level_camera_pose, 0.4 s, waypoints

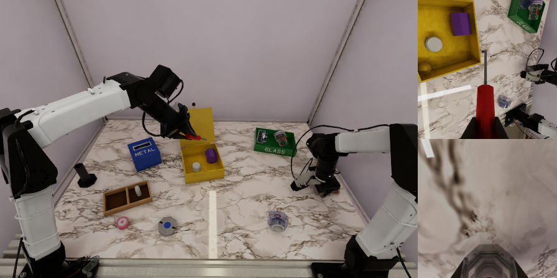R 441 623 440, 25 97 -2, -1 2 100, 40. L -47 403 493, 60 78 18, 78 -62 9, 18. Camera 643, 1 65 76, 100 -2 0
R610656360525597498499502600040 L488601373560578518578438509018

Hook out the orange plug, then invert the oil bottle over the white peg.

R605641363513599494517504599000 L488601373560578518578438509000
